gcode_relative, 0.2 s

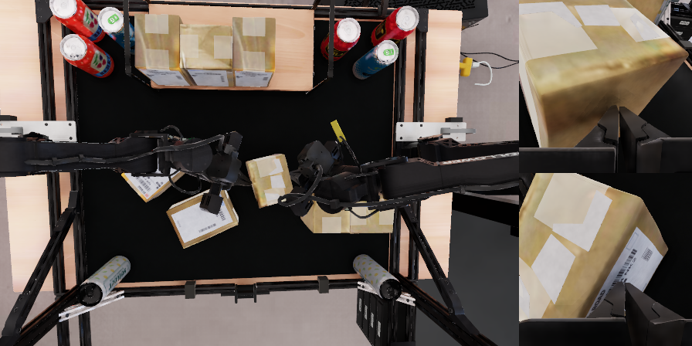R -47 -111 120, 3 60 -80, 67 -60 -44, 0. L -65 -9 115, -37 -80 -46, -93 29 24, 0. Camera 6 6 751, -8 -7 -99, 0 -100 7

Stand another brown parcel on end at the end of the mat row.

T1 G91 G1 X-0.6 Y1.2 Z3.0
T2 G91 G1 X1.7 Y-1.0 Z2.4 A0.0 B0.0 C0.0 S0.5
